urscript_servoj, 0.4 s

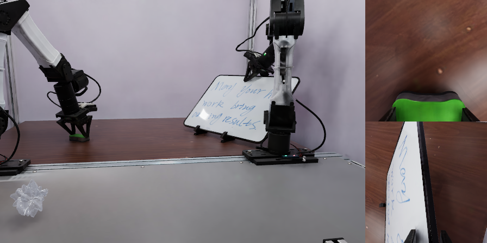R joints -22 93 84 -58 -37 -32, 378 -444 215, 52 44 -73, 38 -88 -27, 26. L joints -29 99 55 -27 2 6, 308 220 28, 26 -19 -95, -58 -81 0, 64. Camera -802 14 270, 97 -15 -18, -15 -99 0
servoj([-0.3846, 1.6305, 1.4629, -1.0111, -0.6497, -0.5544]) # right
rq_move(185) # right
servoj([-0.5107, 1.7281, 0.9549, -0.4705, 0.0324, 0.1070]) # left
rq_move(80) # left

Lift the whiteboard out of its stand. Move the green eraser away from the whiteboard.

servoj([-0.3785, 1.6873, 1.5018, -1.2533, -0.8293, -0.6259]) # right
rq_move(255) # right
servoj([-0.4817, 1.6630, 0.9439, -0.5279, 0.0266, 0.0741]) # left
rq_move(117) # left
